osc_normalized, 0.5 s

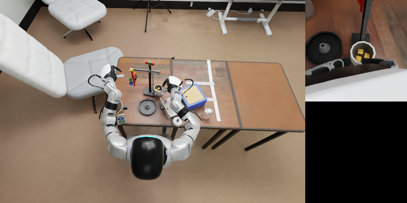R 460 -70 122, 15 65 -74, 98 -20 2, 20, tips -19 118 168, -20 150 172, -20 111 95, -39 113 88, -57 125 83. L 495 195 228, 47 -61 -64, 81 58 5, 22, tips 5 118 169, 5 152 171, 13 112 98, 34 115 95, 53 125 92. Camera -173 -20 1067, 49 1 -87, 4 -100 0

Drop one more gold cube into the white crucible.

[-0.012, -0.026, 0.003, 0.000, 0.000, 0.000, 0.46, 0.000, 0.000, 0.000, 0.000, 0.000, 0.000, 0.000, 0.000, 0.000, 0.000, 0.000, 0.000, 0.000, 0.000, 0.000, 0.000, 0.000, 0.000, 0.000, 0.000, 0.000, 0.51, 0.000, 0.000, 0.000, 0.000, 0.000, 0.000, 0.000, 0.000, 0.000, 0.000, 0.000, 0.000, 0.000, 0.000, 0.000]
